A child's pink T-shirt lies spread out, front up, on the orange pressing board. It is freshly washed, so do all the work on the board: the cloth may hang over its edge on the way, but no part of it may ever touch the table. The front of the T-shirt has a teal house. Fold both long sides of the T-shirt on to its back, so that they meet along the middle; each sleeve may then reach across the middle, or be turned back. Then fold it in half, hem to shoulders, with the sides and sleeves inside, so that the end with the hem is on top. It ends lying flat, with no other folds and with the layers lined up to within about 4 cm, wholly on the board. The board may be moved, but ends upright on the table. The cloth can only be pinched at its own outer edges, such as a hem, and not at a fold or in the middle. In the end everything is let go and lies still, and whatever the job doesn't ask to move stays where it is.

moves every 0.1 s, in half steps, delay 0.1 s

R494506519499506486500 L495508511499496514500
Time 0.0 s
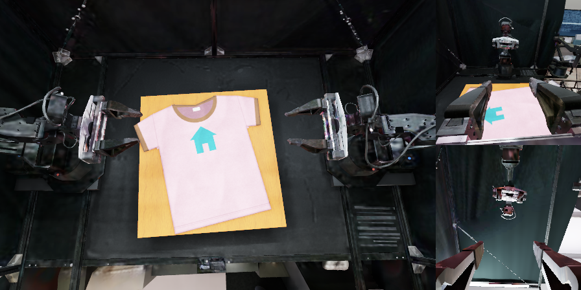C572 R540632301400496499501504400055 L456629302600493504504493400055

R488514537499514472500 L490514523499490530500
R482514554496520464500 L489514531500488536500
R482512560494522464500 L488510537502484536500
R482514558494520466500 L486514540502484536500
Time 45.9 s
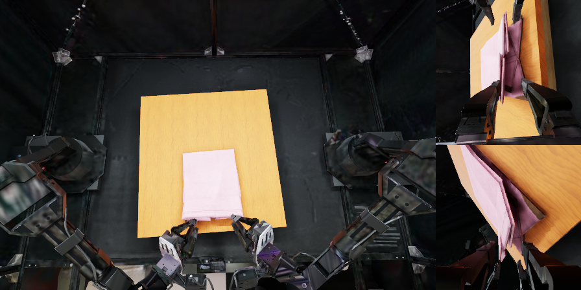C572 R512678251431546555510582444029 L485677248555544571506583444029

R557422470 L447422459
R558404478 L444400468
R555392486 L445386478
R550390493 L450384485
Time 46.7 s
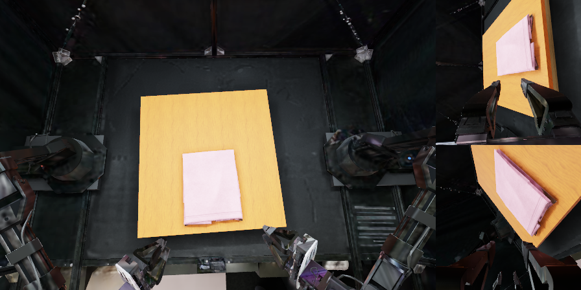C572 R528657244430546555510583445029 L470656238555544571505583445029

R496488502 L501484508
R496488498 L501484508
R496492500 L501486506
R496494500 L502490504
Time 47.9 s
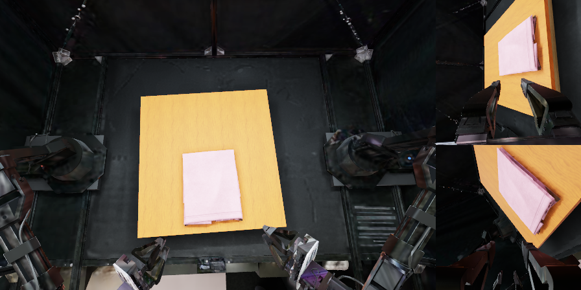C572 R527655245430545556509583445029 L470654239555543571506583445029

hold
hold
hold
hold
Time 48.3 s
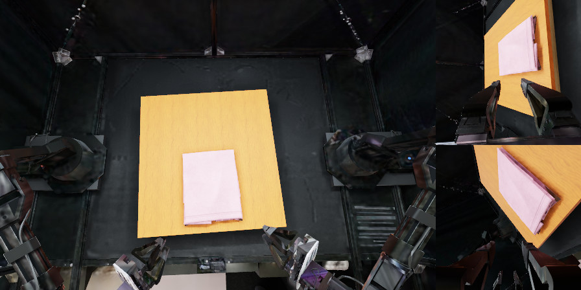C572 R527655245430544556509583445029 L470654239555543571507583445029

hold
hold
hold
hold
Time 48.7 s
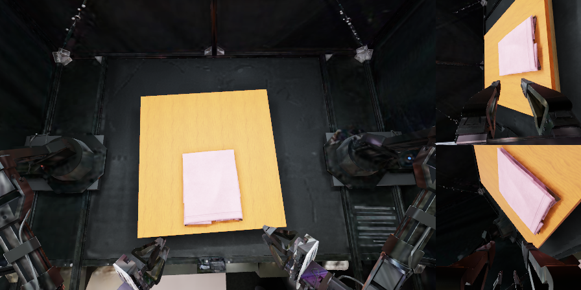C572 R527655245430544556509583445029 L470654239555543571507583445029

done
